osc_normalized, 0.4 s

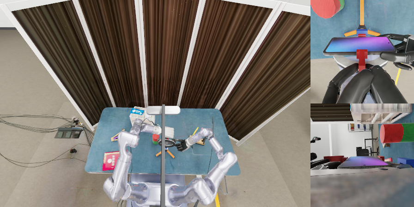R 366 -116 210, 37 93 -3, -5 -1 -100, 77, tips -19 85 130, -32 144 144, -31 74 86, -43 74 67, -58 71 57. L 378 -69 280, -20 1 -98, -8 -100 0, 9, tips 16 99 109, 43 104 137, 34 77 77, 47 83 63, 62 81 51. Camera -63 18 1289, 62 2 -79, 3 -100 0

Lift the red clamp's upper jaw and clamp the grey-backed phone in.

[0.010, -0.006, -0.004, 0.000, 0.000, 0.000, 0.35, 0.000, 0.000, 0.000, 0.000, 0.000, 0.000, 0.000, 0.000, 0.000, 0.000, 0.000, 0.000, 0.000, 0.000, 0.000, -0.002, -0.005, -0.001, -0.011, -0.001, -0.006, 0.60, 0.000, 0.000, 0.000, 0.000, 0.000, 0.000, 0.000, 0.000, 0.000, 0.000, 0.000, 0.000, 0.000, 0.000, 0.000]
